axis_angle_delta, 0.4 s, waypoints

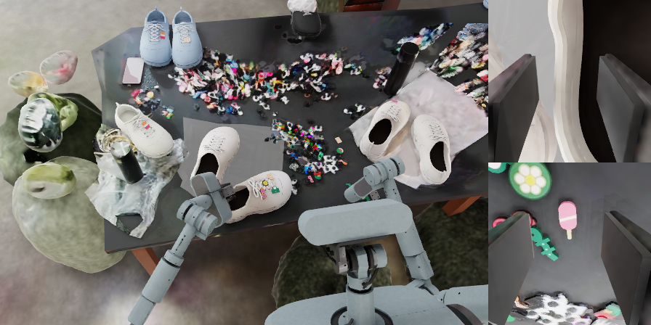R 531 -264 37, 25 5 -97, -46 89 -7, 41. L 580 151 64, 49 -40 -77, -87 -28 -41, 36. Camera 4 190 1244, 50 -8 -86, -16 -99 0

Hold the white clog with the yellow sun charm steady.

right position: -0.2 -0.1 -0.2; rotation: 0.77 0.55 0.32 0.4; gripper: 4.1
left position: 0.7 -0.7 -1.0; rotation: 0.20 -0.46 -0.86 0.3; gripper: 1.7
